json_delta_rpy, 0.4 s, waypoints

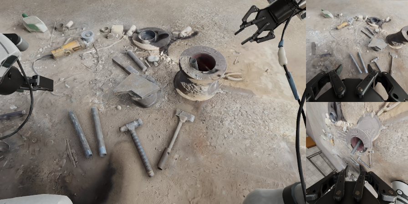R 615 -309 395, -7 71 -70, -51 -63 -59, 42. L 346 365 408, 49 -1 -87, 2 -100 2, 89. Camera -16 -3 845, 59 3 -81, 3 -100 -2

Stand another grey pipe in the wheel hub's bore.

{"right": {"position": {"x": -52.0, "y": -45.1, "z": 37.7}, "rotation": {"roll": -18.8, "pitch": -23.6, "yaw": 11.8}}, "left": {"grip": 1.00}}
